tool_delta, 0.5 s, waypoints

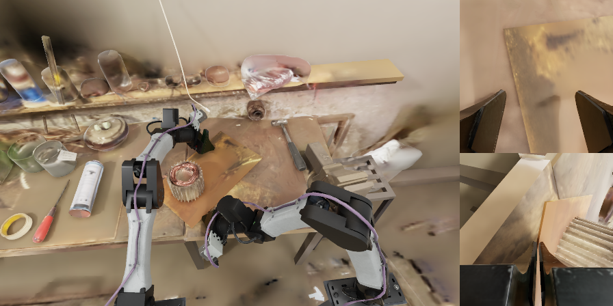R -110 795 350, -81 57 13, -53 -81 24, 3. L -120 770 687, 75 48 45, 58 -15 -80, 82. Camera 807, -2 78 63, 100 3 0

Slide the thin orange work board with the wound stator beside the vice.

R505476500509502503501 L466502513497494495501
